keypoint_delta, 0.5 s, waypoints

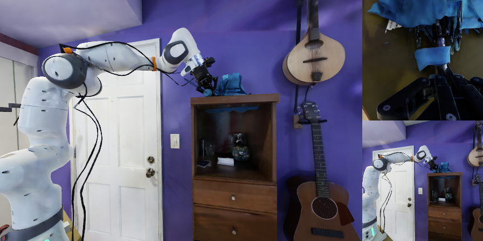R 175 -123 620, 52 82 24, 71 -26 -66, 7. Camera 289, 0 1 100, 100 1 0

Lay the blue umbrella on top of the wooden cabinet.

R500503499506500494495504503
